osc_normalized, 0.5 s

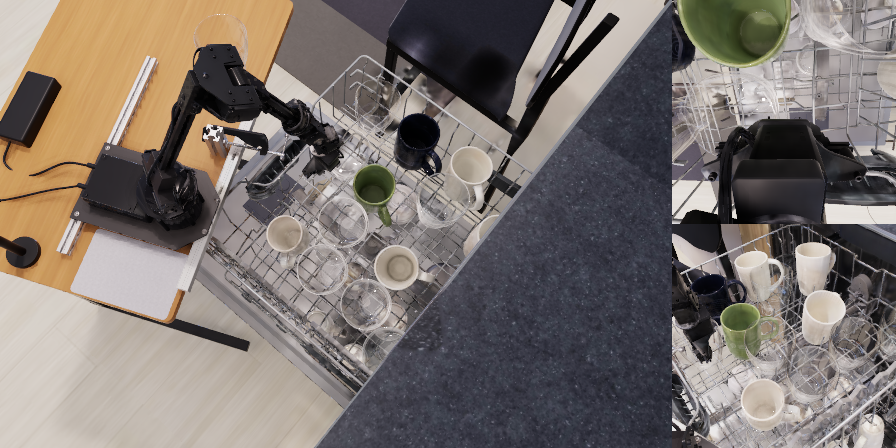R 211 189 93, 8 10 -99, -47 -87 -12, 26. Camera 366 -236 1118, -9 29 -95, 96 29 0

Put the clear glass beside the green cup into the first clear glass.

[-0.001, 0.003, -0.107, -0.006, 0.007, 0.000, -0.04]
